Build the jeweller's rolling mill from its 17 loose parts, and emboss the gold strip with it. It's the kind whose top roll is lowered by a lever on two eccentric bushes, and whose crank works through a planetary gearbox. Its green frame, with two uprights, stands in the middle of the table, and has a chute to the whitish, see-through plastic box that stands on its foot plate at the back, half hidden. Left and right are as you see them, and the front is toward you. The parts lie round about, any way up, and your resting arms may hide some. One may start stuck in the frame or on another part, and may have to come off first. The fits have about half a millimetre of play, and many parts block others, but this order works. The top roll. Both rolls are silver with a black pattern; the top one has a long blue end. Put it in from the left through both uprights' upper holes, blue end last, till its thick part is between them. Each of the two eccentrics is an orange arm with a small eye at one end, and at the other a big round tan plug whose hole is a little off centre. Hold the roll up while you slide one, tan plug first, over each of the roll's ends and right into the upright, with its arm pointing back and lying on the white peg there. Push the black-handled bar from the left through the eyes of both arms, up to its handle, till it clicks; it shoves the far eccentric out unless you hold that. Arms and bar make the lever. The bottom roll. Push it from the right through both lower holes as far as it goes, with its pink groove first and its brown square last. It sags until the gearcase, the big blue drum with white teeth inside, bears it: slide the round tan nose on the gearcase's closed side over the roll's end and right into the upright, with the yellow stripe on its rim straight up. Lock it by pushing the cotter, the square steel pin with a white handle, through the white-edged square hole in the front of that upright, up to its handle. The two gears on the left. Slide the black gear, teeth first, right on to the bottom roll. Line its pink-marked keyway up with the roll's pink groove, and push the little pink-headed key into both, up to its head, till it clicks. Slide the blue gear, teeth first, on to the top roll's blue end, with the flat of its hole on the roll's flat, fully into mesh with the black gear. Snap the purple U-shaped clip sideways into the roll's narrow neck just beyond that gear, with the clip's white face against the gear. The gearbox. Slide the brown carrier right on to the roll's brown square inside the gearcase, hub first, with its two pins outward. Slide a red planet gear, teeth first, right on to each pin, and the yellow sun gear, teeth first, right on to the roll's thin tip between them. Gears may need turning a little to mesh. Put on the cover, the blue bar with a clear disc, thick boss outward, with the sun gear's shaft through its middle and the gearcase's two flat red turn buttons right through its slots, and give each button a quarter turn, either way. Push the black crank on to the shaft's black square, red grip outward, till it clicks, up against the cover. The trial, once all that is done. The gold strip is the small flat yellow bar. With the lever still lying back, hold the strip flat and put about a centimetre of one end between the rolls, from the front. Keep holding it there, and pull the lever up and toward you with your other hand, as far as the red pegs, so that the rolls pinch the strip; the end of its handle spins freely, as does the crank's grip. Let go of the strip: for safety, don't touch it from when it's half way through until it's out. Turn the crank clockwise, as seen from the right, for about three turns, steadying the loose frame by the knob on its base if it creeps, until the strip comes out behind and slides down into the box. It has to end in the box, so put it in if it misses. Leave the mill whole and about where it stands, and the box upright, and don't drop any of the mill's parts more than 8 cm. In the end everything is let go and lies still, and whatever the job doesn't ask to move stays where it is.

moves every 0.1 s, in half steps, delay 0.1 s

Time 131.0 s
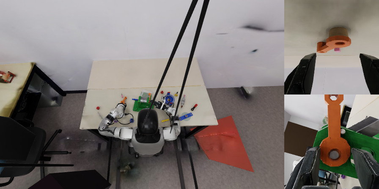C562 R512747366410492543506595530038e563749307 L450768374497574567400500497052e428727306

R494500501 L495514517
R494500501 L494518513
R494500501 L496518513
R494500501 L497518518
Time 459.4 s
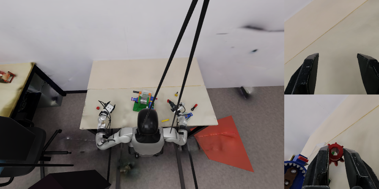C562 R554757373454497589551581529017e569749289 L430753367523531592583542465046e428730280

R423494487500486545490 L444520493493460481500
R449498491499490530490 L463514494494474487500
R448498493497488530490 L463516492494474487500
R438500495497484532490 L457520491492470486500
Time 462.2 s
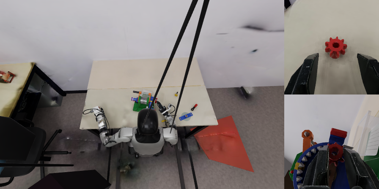C562 R528757371445477580504595530017e556755292 L395773362458549576588501548046e433740287

R498498500504498499490
R496496499507500497490
R498500500505500497490
R500500502
R496500501
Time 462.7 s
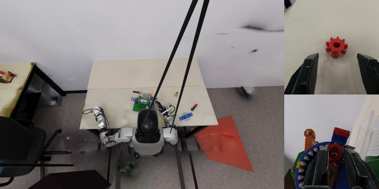C562 R527757371445475579504595532017e556755292 L395773362458549576588502548046e433740287

R493502503
R491502505
R489502504
R489500504
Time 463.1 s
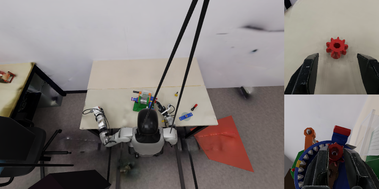C562 R526757371445475579504595532017e556755292 L395773362457549576588502548046e433740287

R489500504
R489500504
R487500504
R487500504
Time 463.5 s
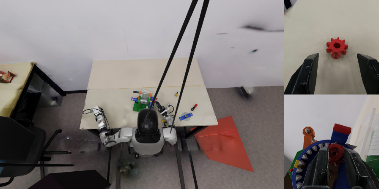C562 R525757371445475580504595532017e555756292 L395773362457549576588502548046e433740287

R485500504
R483500503
R483500505
R481500505
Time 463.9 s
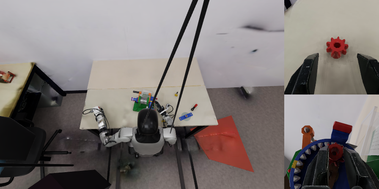C562 R523757372445475580504595532017e553756292 L395773362458549576588502548046e433740287

R479500503
R481500503500498498490
R486498502
R490500500
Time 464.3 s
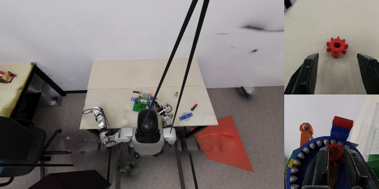C562 R521757372445475580504595532017e552756292 L395773362458549576588502548046e433740287

R492498501
R494500501
R494500501
R494500501
R494500501
R494498501
R494498501
R496500499
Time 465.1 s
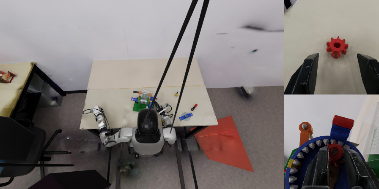C562 R521757372445476580505594533017e552756293 L395773362458549576588502548046e433740287

R496500499
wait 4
R498498500502498500514
R498498500502498500507
R500500500
hold
hold
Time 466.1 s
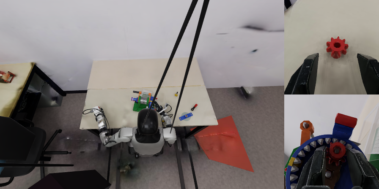C562 R520756372444474579504594534024e552756293 L395773362458549576588502548046e433740287

hold
hold
L494508511
L488514520
L487518526500498500500
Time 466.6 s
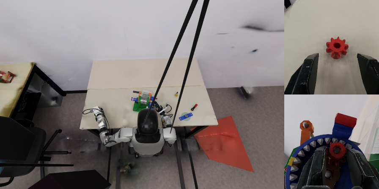C562 R520757372444475579504594534024e552756293 L394774364458549576588500548046e433740288

L489512514
L492510513
L494510513
L493508517
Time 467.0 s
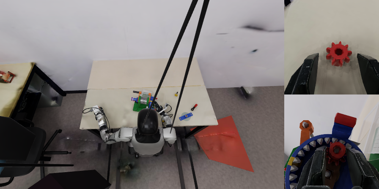C562 R520757372444475579504594533024e552756293 L392777367457550575587501549046e434741293

L493508515
L493506515502500500500
L493506515
L496504511
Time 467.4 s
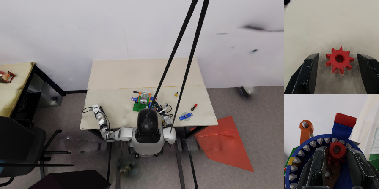C562 R520757372444475579504594533024e552756293 L391778369457549576587500550046e434741296

L501504508500500502460
L503502507500500502460
L505500507500502500469
L505500505500502500471
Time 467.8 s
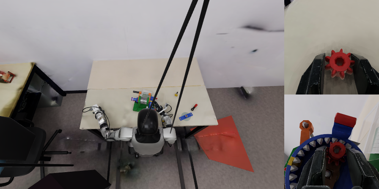C562 R520757372444475579504594533024e552756293 L390778369456549575587501550030e434741297

L505500505500502500471
L505500507500502500471
L505500505
L505500505
L505500505
L505500505
L505500505
L505500505
L505500505
L505500505
L505500505
L504500503
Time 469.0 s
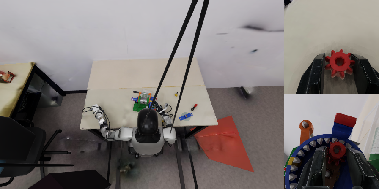C562 R520757372444475579504594533024e552756293 L390778369456549575587501549030e434741297

hold
hold
hold
L500474500
L500450498
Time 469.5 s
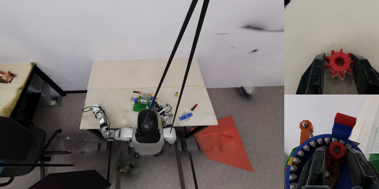C562 R520757372444475579504594533024e552756293 L391778370457549576587502549030e434740297

L525446510505508495490
L550454529512518490490
L559464534514522488490
L562468531514524488490
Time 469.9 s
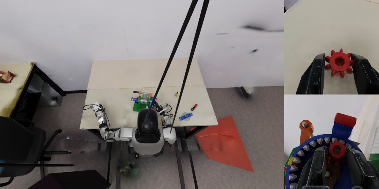C562 R520757372444475579504594533024e552756293 L396771372463548580590498543030e433739295

L566468531514526488490
L562470529512524488490
L564472529512524488490
L570470530515528486490
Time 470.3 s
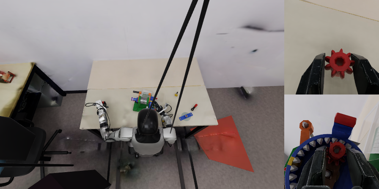C562 R520757372444475579504594533024e552756293 L409765378481544588596489527030e433739295

L564470529514524488490
L567470526515526486490
L573466527516528487490
L563470523514524488490
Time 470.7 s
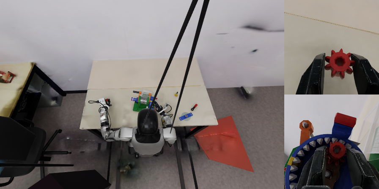C562 R520757372444475579504594533024e552756293 L420760383498537593598481509030e433739297

L565468521514524488490
L569466522516528487490
L562470517515524486490
L562468515516526487490
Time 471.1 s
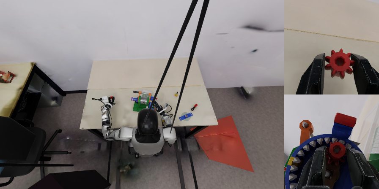C562 R520757372444475579504594533024e552756293 L432756387515530594597475493030e434740299

L569464512516528487490
L559466512516524489490
L562464506516526487490
L568460504517528485490
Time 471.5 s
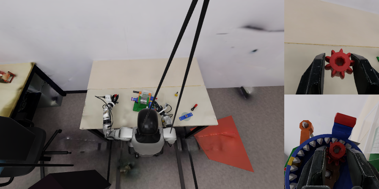C562 R520757372444475579504594533024e552756293 L441752388529522593593471478030e434740300

L554466503515522486490
L557464498515526484490
L564458495517530483490
L550466494515522486490
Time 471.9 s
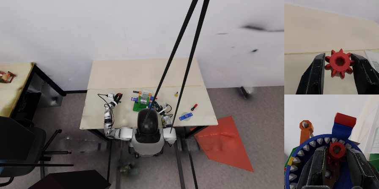C562 R520757372444475579504594533024e552756293 L453745388547511588585467459030e435741302

L551464488515524484490
L560456484517530483490
L549462488513524486490
L550460482515524484490
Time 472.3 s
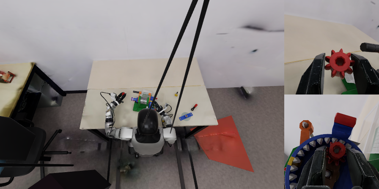C562 R520757372444475579504594533024e552756293 L462740386560501580575465444030e437742304

L557456473516530480490
L567446465518536477490
L568444461518538477490
L545460473513526482490
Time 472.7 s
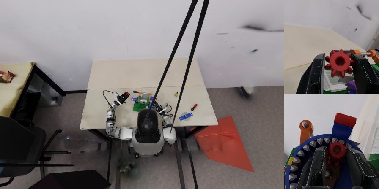C562 R520757372444475579504594533024e552756293 L472733381573488567559463428030e438743305

L546462469513526482490
L551460462516530480490
L561452452518536477490
L561452450518538477490
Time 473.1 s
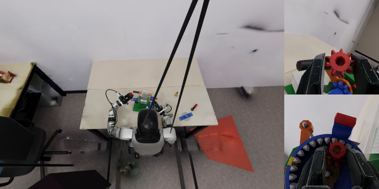C562 R520757372444475579504594533024e552756293 L480729375581478555545464419030e439744306

L560452447516540476490
L560454445516540476490
L539468462511526484490
L534474465511524486490
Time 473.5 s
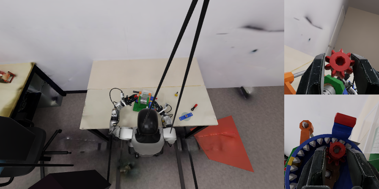C562 R520757372444475579504594533024e552756293 L491722366587463532520468407030e442745308

L532472465511524486490
L535470463511526484490
L523478473506518487490
L518482479506514489490
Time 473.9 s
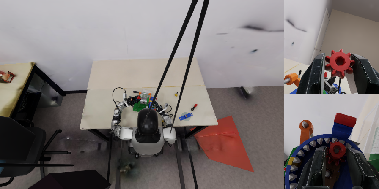C562 R520757372444475579504594533024e552756293 L496719361588457519507472404030e444746309

L518482479506514489490
L518480479506514489490
L515482482504512490490
L513484484504510490490
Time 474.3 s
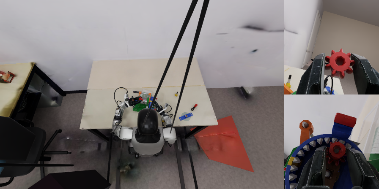C562 R520757372444475579504594533024e552756293 L498717358588454513500474404030e446747310

L513484484504512490490
L513484484504512490490
L513484486503510492490
L508488489503508492490
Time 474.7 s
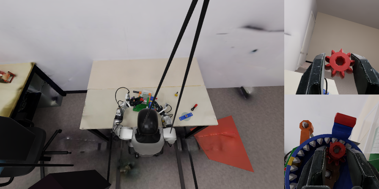C562 R520757372444475579504594533024e552756293 L500716356587452507494475403030e447747311

L505488493503506494490
L503490496501504494490
L500492498
L500492498
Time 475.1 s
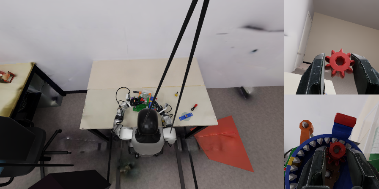C562 R520757372444475579504594533024e552756293 L501715355587451505492477403030e447747311

L500492498
L500492498
L500492498
L500492498
L500494500
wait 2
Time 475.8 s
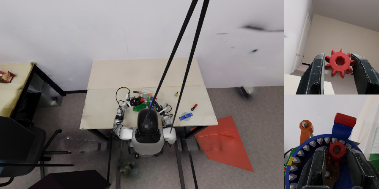C562 R520757372444475579504594533024e552756293 L501715355586450505492477403030e447748311

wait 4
R508502491
R516506480
R519508471
R523506471
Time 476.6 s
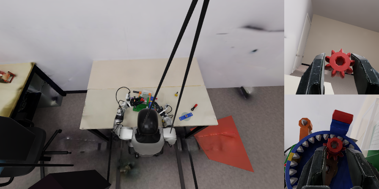C562 R521758369443476578505594532024e553756291 L501714355586449504491477403030e447748311

R525504472
R525504472
R528502478505500485509
R531500487507498469509
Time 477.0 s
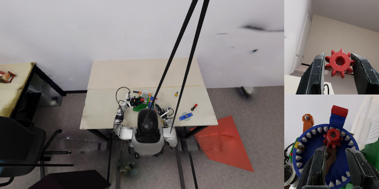C562 R525760365443476578505594533025e556755287 L501714355586449504491477403030e447748311

R532500493512496455506
R529502495512498453500
R531500497512500453500
R531498497514500454500
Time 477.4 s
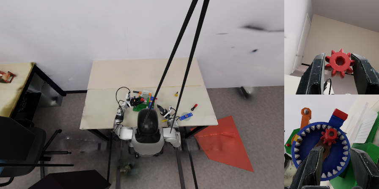C562 R530760363435487575529587540032e562752286 L501714355586449504491477403030e447748311

R530498501514502454500
R530498501516502454500
R530496503518504454500
R532494505518506452500
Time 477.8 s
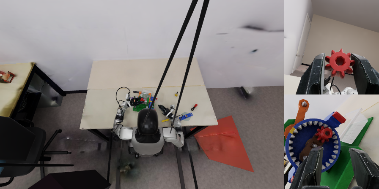C562 R534761363432498573547575546032e566750286 L501714355586449504491477403030e447748311

R529492509520508455500
R527488511522508455500
R526486513524508455500
R524484514526508456500
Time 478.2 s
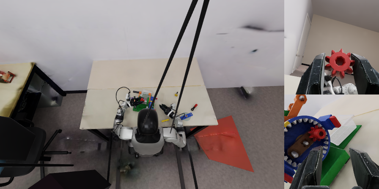C562 R537760364434507575565555553032e569748285 L501714355586449504491477403030e447748311

R522482516528510456500
R520482516527510458500
R516480513529510458500
R514480513529510458500
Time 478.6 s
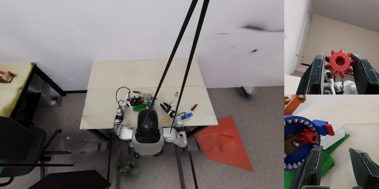C562 R540757368440511579578526556032e570747285 L501714355586449504491477403030e447748311

R510478510530512456500
R510476510530512456500
R507474505529512458500
R507474505529512458500
